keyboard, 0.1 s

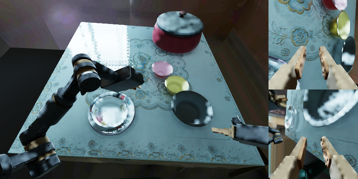R 306 455 148, -73 58 37, 65 76 9, 20. L 19 461 341, 56 78 28, 82 -57 -8, 18. Base. Head -2 54. Camera 557, 2 81 58, 100 -2 0

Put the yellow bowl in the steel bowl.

R> x1 L> d25 f4 w6 i1 q3 j1 x1
